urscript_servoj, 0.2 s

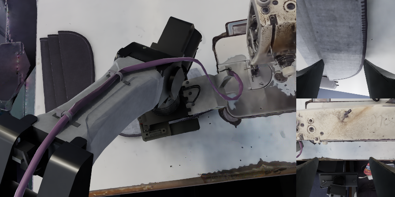R joints -12 86 111 -86 -6 -9, 280 -234 310, 49 0 -87, -1 -100 -1, 87. L joints -31 96 55 -44 -5 53, 252 89 23, 11 3 -99, -99 -11 -12, 67. Camera 9 2 727, 36 11 -92, -9 -98 -15
servoj([-0.2020, 1.4947, 1.9386, -1.5086, -0.0983, -0.1554]) # right
rq_move(0) # right
servoj([-0.5480, 1.6684, 0.9518, -0.7730, -0.0860, 0.9253]) # left
rq_move(58) # left

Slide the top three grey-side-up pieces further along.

servoj([-0.5368, 1.6877, 0.9819, -0.7811, -0.0845, 0.9424]) # left
rq_move(18) # left
